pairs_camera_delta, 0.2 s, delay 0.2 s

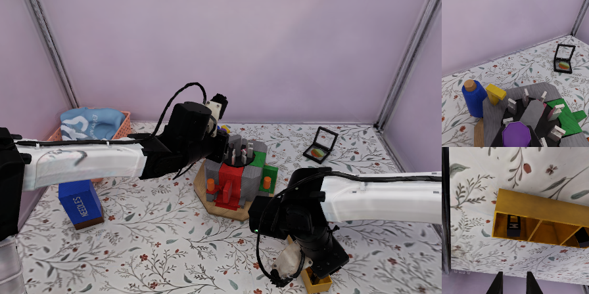R 214 236 612, 38 59 71, -39 -59 70, 21. L 3 -28 738, 47 -22 86, 86 32 -38, 21. Camera 679, 0 -76 -65

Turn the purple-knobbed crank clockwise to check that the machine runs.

R: position x=+0 y=+0 z=+0 grip=-1 | L: position x=-16 y=-13 z=+17 rotation rx=+0.6 ry=+0.0 rz=-0.1 grip=-11
